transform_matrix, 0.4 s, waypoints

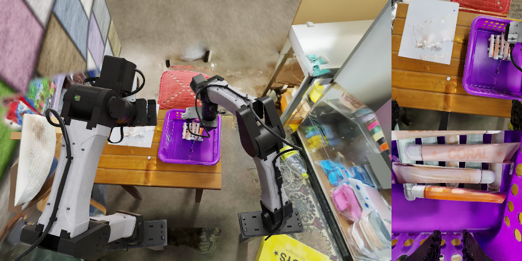R 378 -58 36, -1 0 -100, 98 -18 -1, 21. L 267 171 316, 48 -2 -88, -2 -100 1, 94. Camera -105 24 855, 50 -3 -87, -8 -100 -1
right matrix: 0.179 0.984 -0.011 0.378 0.984 -0.179 0.000 -0.058 -0.002 -0.011 -1.000 0.036; gripper: 0.021
left matrix: 0.879 -0.023 0.476 0.267 -0.014 -1.000 -0.022 0.171 0.477 0.013 -0.879 0.316; gripper: 0.094

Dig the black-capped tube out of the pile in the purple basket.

right matrix: 0.164 0.986 -0.010 0.379 0.986 -0.164 0.002 -0.054 0.000 -0.010 -1.000 0.015; gripper: 0.020
